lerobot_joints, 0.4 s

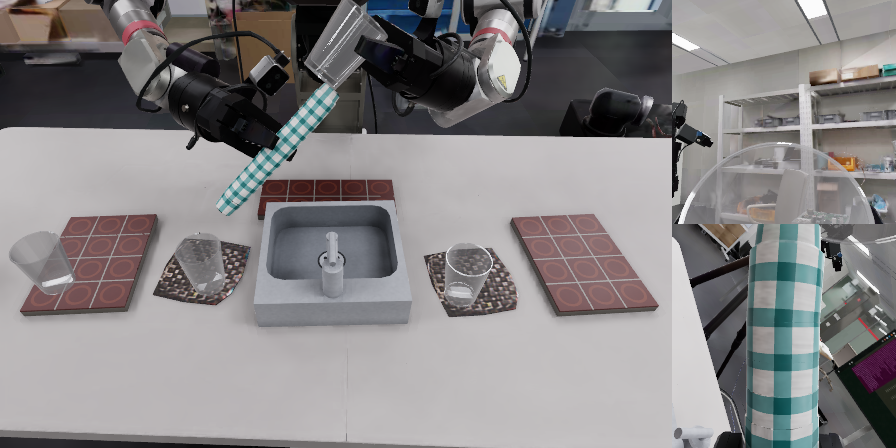R joints -1 -36 28 -110 25 -20 -96, 310 -58 257, 65 76 0, 50 -43 75, 32. L joints 0 22 -17 -108 -30 -55 39, 266 40 387, 38 -78 50, -90 -44 -1, 66. Camera 811 32 600, -72 -1 -69, -2 100 0
{"right_j1.pos": -0.7, "right_j2.pos": -36.0, "right_j3.pos": 27.7, "right_j4.pos": -109.7, "right_j5.pos": 25.3, "right_j6.pos": -20.4, "right_j7.pos": -96.2, "right_grip.pos": 36, "left_j1.pos": -0.3, "left_j2.pos": 21.5, "left_j3.pos": -16.9, "left_j4.pos": -108.3, "left_j5.pos": -30.3, "left_j6.pos": -55.5, "left_j7.pos": 39.0, "left_grip.pos": 75}

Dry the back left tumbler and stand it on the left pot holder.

{"right_j1.pos": -0.9, "right_j2.pos": -34.3, "right_j3.pos": 25.8, "right_j4.pos": -105.7, "right_j5.pos": 18.8, "right_j6.pos": -27.8, "right_j7.pos": -90.7, "right_grip.pos": 0, "left_j1.pos": 1.0, "left_j2.pos": 22.0, "left_j3.pos": -15.9, "left_j4.pos": -105.1, "left_j5.pos": -29.2, "left_j6.pos": -59.6, "left_j7.pos": 40.5, "left_grip.pos": 28}
